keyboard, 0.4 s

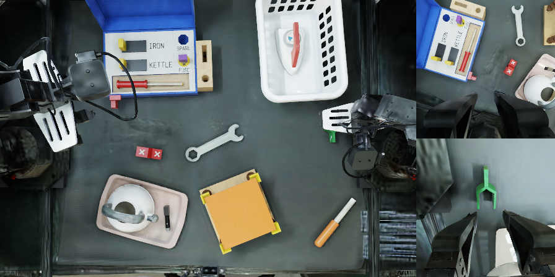R 315 794 80, -2 100 0, -100 -2 -4, 35. L -225 576 82, 24 97 9, 34 0 -94, 21. Camera 857, -1 100 4, 100 1 0

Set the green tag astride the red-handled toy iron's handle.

R> d1 L> x1
